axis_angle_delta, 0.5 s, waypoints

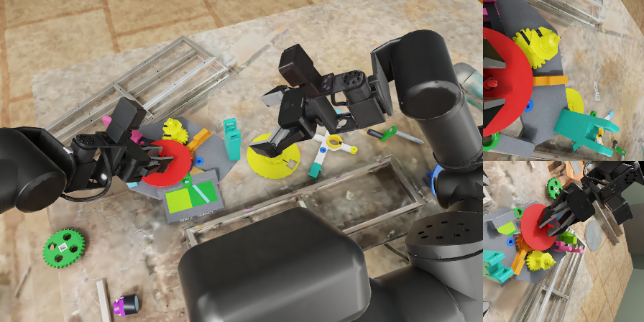R 389 -123 327, 45 68 -58, 84 -55 1, 105. L 462 64 207, 29 -64 -71, -91 -42 1, 32. Camera 12 44 877, 48 -18 -86, -35 -94 0

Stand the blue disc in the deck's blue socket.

right position: -3.1 -7.9 -3.0; rotation: 0.46 -0.02 -0.89 11.6; gripper: 9.5
left position: -1.3 2.8 3.2; rotation: -0.42 -0.91 -0.01 0.1; gripper: 3.2
